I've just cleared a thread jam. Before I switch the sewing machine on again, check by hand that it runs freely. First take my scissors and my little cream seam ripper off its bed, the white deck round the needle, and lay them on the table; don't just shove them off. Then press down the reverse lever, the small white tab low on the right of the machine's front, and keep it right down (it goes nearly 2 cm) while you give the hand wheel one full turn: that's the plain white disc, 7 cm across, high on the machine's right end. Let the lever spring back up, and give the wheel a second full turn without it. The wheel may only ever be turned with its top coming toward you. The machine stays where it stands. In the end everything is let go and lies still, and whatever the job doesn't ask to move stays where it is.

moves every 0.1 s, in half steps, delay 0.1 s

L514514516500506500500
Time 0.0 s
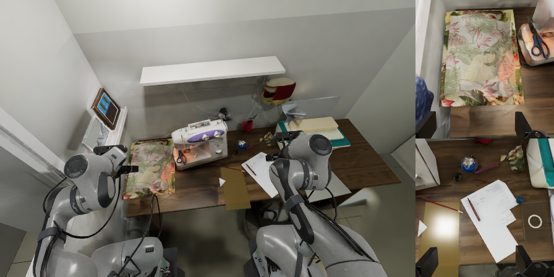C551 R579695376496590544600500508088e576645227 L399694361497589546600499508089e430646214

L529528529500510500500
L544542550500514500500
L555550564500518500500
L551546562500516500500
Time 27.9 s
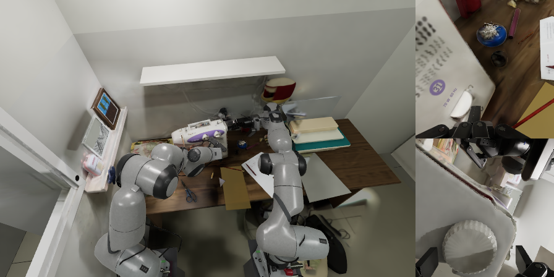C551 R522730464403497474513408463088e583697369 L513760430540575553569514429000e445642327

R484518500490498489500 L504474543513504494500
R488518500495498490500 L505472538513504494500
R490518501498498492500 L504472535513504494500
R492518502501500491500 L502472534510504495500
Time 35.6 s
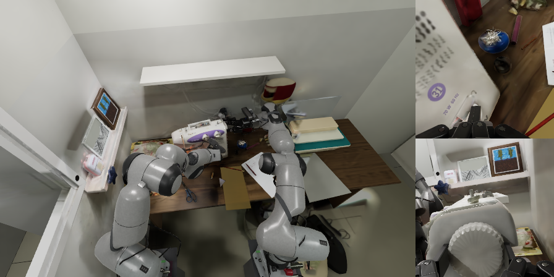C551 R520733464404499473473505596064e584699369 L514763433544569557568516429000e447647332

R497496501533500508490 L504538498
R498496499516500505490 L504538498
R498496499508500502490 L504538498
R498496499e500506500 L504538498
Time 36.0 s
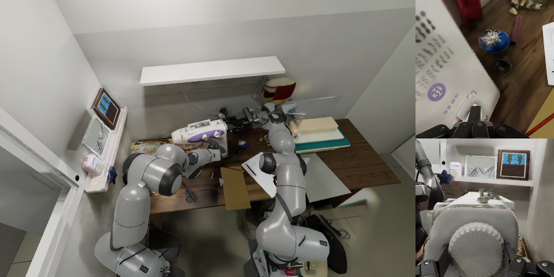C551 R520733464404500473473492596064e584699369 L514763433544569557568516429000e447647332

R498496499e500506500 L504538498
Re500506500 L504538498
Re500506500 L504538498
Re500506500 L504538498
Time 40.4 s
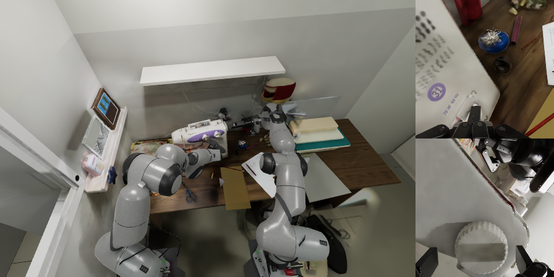C551 R522733465403500475512413452089e585698369 L514763433544569557568516429000e447647332

R482492491464498490500 L504538498
R485492491472498492500 L504538498
R486492492478498494500 L504538498
R493492493484498495500 L504538498
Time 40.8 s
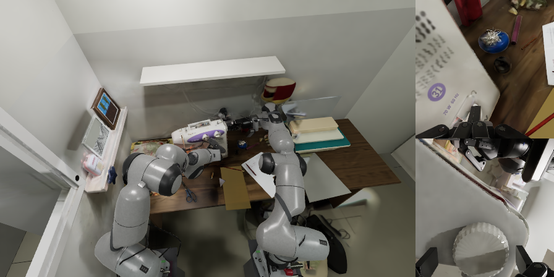C551 R520733464403500474510408463089e584698369 L514763433544569557568516429000e447647332

R494492494489500495500 L504538498
R496492495492500498500 L504538498
R499492494494500499500 L504538498
R498492496494500499500 L504538498
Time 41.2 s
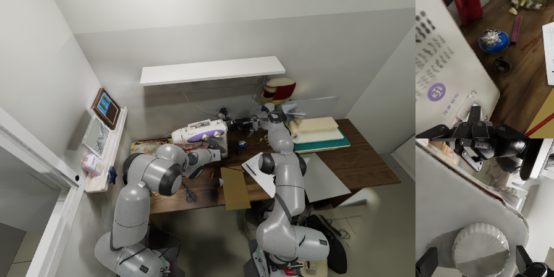C551 R520733464403500474509407465089e584698369 L514763433544569557568516429000e447647332

R498492496494500499500 L504538498
R499492494 L504538498
R499494494 L504538498
R498496496 L504538498
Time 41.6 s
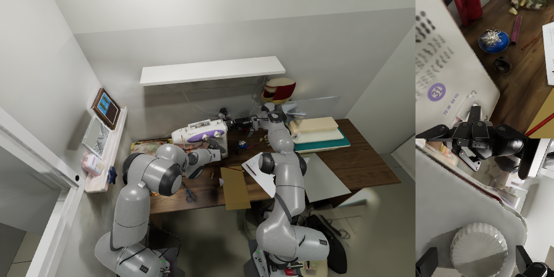C551 R520732464403500474509406467089e584697369 L514763433544569557568516429000e447647332

L504538498
L504538498
R500504500 L504538498
R501504503501500498464 L504538498
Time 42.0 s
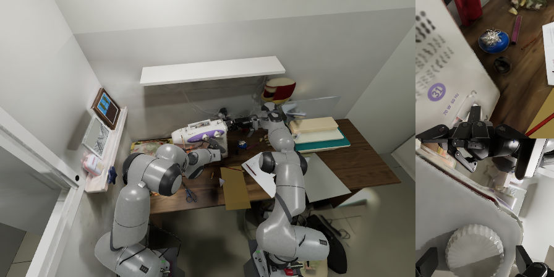C551 R520732463404500474509406468089e584695369 L514763433544569557568516429000e447647332

R501504503503500499464 L504538498
R500502504503500499467 L504538498
R498502503503500499476 L504538498
R498502503503500499486 L504538498
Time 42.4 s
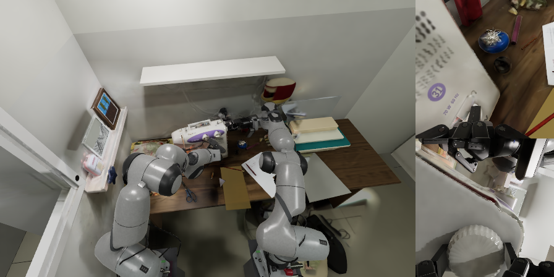C551 R520732464403500474508406468063e584695369 L514763433544569557568516429000e447647332

R501498503502500501489 L504538498
R502498504502500501489 L504538498
R502498504502500501489 L504538498
L504538498
L504538498
L504538498
L504538498
R502498504525500506490 L504538498
R502498504547500512490 L504538498
R502498504587500523490 L504538498
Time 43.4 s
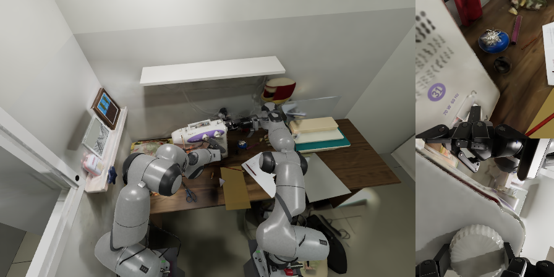C551 R520732464403500474511411456063e584695369 L514763433544569557568516429000e447647332

R501498503618500533490 L504538498
R501498503639500538490 L504538498
R501498503643500538490 L504538498
R501498503609500529490 L504538498
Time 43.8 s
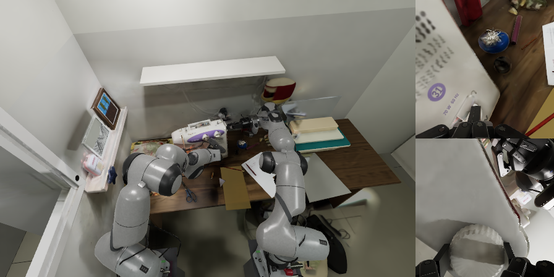C551 R520732464403501474523458412063e584695369 L514763433544569557568516429000e447647332

R502498501611500530490 L504538498
R502498501622500535490 L504538498
R502496501639500538490 L504538498
R502496501646498540490 L504538498
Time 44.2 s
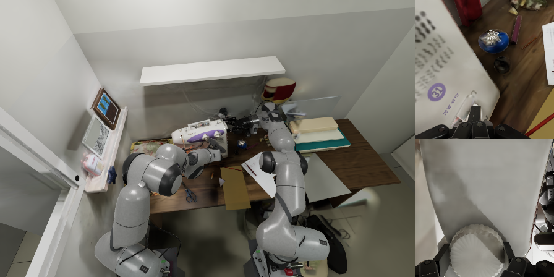C551 R520733464403500475525521405063e584696369 L514763433544569557568516429000e447647332

R502496501628498536490e510516499 L504538498
R503496499609498529490 L504538498
R503498499570498520490 L504538498
R503498499540498511490 L504538498
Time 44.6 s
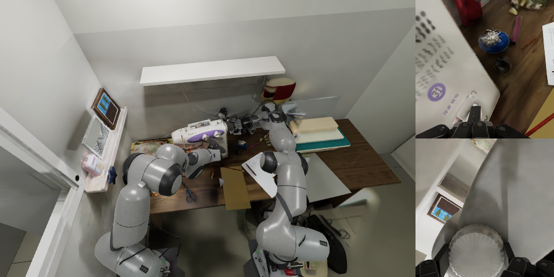C551 R520733464403499475518567427063e585696369 L514763433544569557568516429000e447647332

R501498498521498504490 L504538498
R501498498511498502490 L504538498
R501498498507498500490 L504538498
L504538498
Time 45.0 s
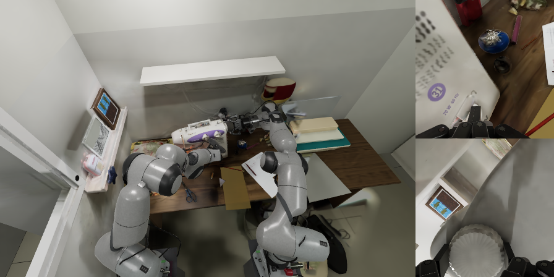C551 R520733464403499475517571432063e585697369 L514763433544569557568516429000e447647332

L504538498
L504538498
L504538498
L504538498
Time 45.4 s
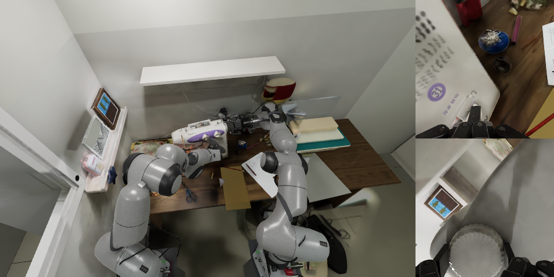C551 R520733464403500475517572433063e586697369 L514763433544569557568516429000e447647332

L504538498
L504538498
L504538498
L504528498
L504518498
L503502499
L503486499
L506468494497500505500
L507452488495500504500
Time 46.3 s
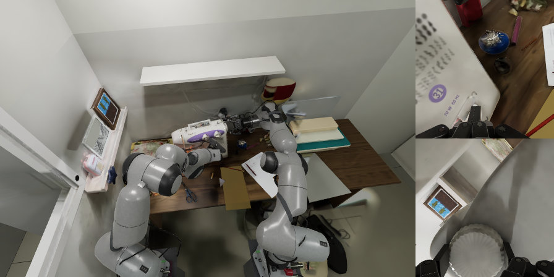C551 R520733464403500475517572433063e586697369 L514761434544569558568516429000e447646331

L513452471493498507500
L515458456490498508500
L510474452490496505500
L509484451490496505500
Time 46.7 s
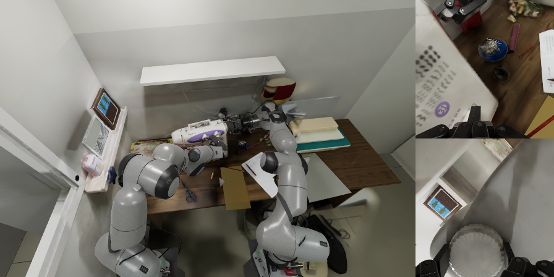C551 R520733464403500475518572433063e586697369 L517753431542571556567517428000e447641326

L505490454491494504500
L502494459491494504500
L500496465492494505500
L498496468493494503540
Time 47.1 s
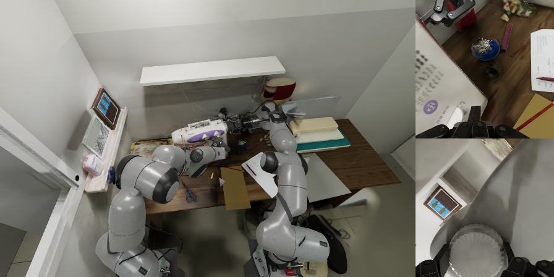C551 R520733464403500475518572433063e586697369 L519752427541572555568516428000e447639322

L499496471493494503540
L500496469493494503540
L500496469493494503540
L501496472493494503540
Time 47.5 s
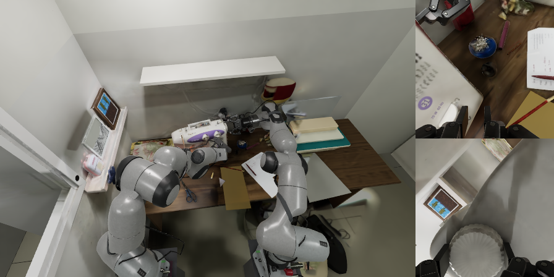C551 R520733464403500475518572432063e586697369 L519752424540573555568516429032e448637320

L499498478493496503540
L496500483494496501540
R501498498519500507490 L495500490494496501538
R501498498539500512490 L495502490494496501529
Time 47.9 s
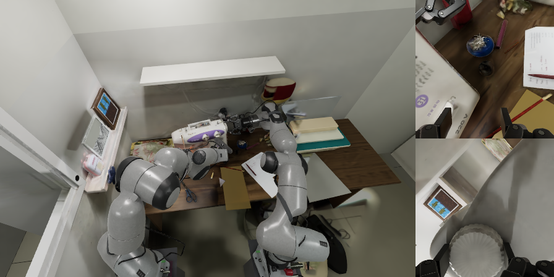C551 R520733464403500475517572433063e586697369 L520751423539574555568516429069e449636318

R501498498576500521490 L495500490494496501520
R501498498604500529490 L496498491496498500510
R501498498623498533490 L500498493
R501498498631498535490 L501500494
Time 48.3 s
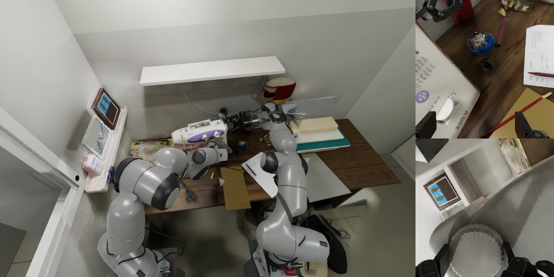C551 R520732464403500475508595470063e586698369 L519751422538575554570515430089e449636318

R501500498635498536490 L502500497
R500500500637500537490
R500500500637500537490
R500500500637500537490
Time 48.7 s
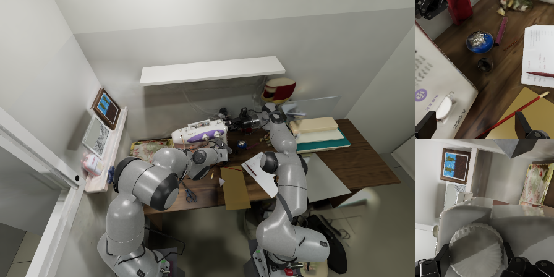C551 R520732464403499474490593535062e586698369 L519751421539575553570514430089e448635317

R500500500640500536490
R500500500640500536490
R500500500639500538490
R500500500639500538490
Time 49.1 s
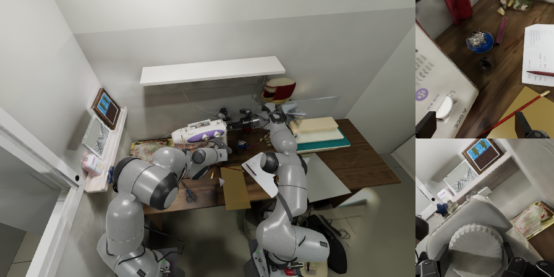C551 R520732464404501473476539589062e586699369 L519751421539575553569514429089e448635318

R500500500619500535490
R500500500599500530490
R500500500565500521490
R500500500538500514490
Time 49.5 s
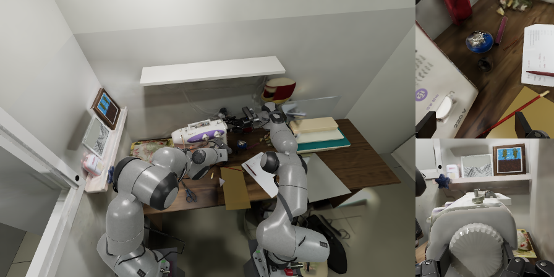C551 R520732464404501473473497596062e586699369 L519751421539575553569514429089e448635318

R500500500523500509490
R500500500515500507490
R500500500512500507490
R500500500510500506490
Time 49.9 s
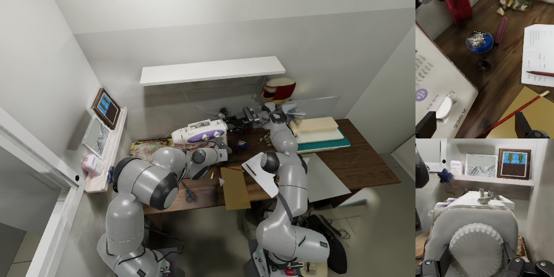C551 R520732464404501473473490596062e586699369 L519751421539575553569514429089e448635318

R500500500507500504490e508500498
hold
hold
hold
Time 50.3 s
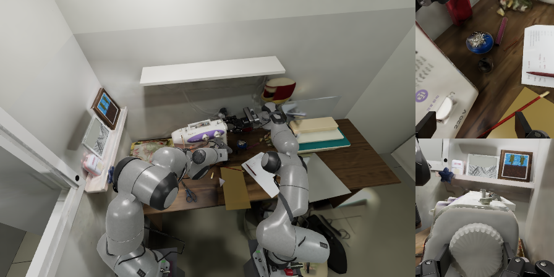C551 R520732464404501473473487595062e587699369 L519751421539575553569514429089e448635318

hold
hold
R500500500501502503527
R500500500501502503527
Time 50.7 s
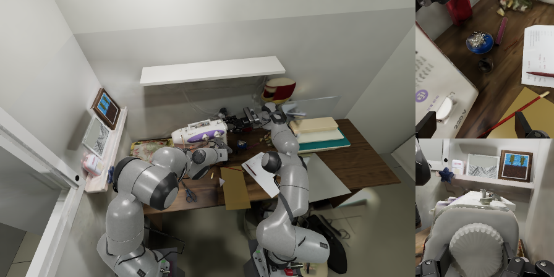C551 R520732464404500472473486595068e587699369 L519751421539575553569514429089e448635318

R500500500499502502526
R500510504498504499517
R500514504499504497508
R497514505
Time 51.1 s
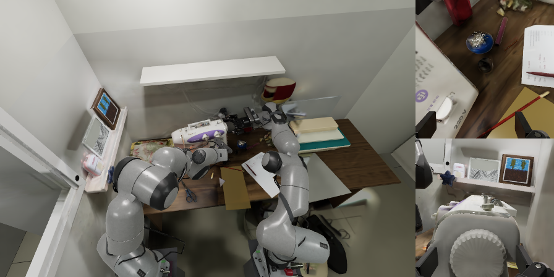C551 R521731463404499472473486595089e587699369 L519751421539575553569514429089e448635318

R497512505
R497508505
R498504503
hold
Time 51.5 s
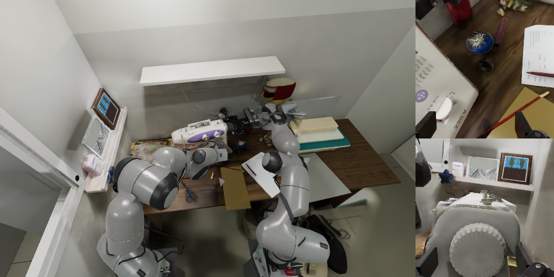C551 R520733464404499473474486596089e587699369 L519751421539575553569514429089e448635318

hold
hold
R511500505494502499500
R517500506488504497500
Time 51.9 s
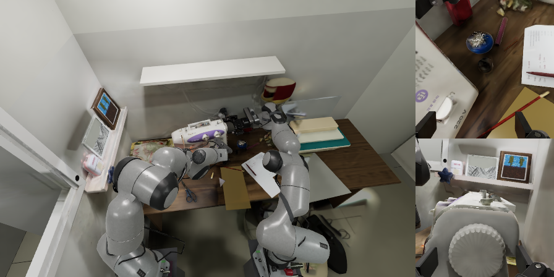C551 R521732464403500474474487596089e588697369 L519751421539575553569514429089e448635318

R523500509485504498500
R516498508487504499500e506508499
R507496507446502488500
R500494504403502478500
